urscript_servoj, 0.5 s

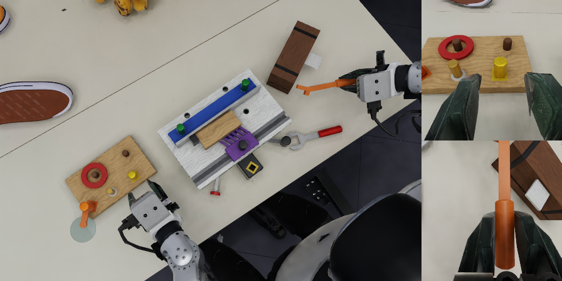R joints 15 -59 -35 -18 7 8 69, 236 -281 91, 58 37 -72, 81 -37 46, 16. L joints -1 27 6 -43 -42 54 25, 309 192 67, 92 2 -38, 1 -100 -1, 38. Camera 164 128 771, 20 -15 -97, -59 -81 1
servoj([0.2647, -1.0324, -0.6164, -0.3105, 0.1241, 0.1320, 1.2038]) # right
rq_move(206) # right
servoj([-0.0213, 0.4710, 0.1072, -0.7466, -0.7315, 0.9378, 0.4278]) # left
rq_move(136) # left

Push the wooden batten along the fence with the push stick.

servoj([0.1641, -1.1176, -0.4673, 0.0034, 0.2073, 0.2948, 1.3160]) # right
rq_move(255) # right
servoj([-0.0175, 0.5019, 0.0962, -0.7379, -0.7676, 0.9097, 0.4521]) # left
rq_move(135) # left
